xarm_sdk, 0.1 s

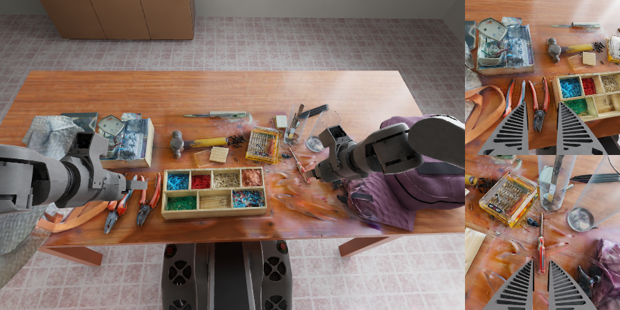R 536 -262 48, 32 11 -94, 31 -95 0, 27. L 466 254 140, 38 -14 -92, -11 -99 10, 59. Camera 188 22 742, 52 -5 -85, -4 -100 3
right.set_servo_cartesian([536.1, -262.4, 47.9, -179.8, -19.9, 18.0])
right.set_gripper_position(188)
left.set_servo_cartesian([465.9, 253.7, 139.9, 173.5, -22.8, -3.6])
left.set_gripper_position(418)

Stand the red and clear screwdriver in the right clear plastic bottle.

right.set_servo_cartesian([537.9, -261.5, 39.9, -179.7, -20.0, 17.9])
right.set_gripper_position(201)
left.set_servo_cartesian([465.8, 253.6, 140.0, 173.6, -22.7, -3.7])
left.set_gripper_position(424)
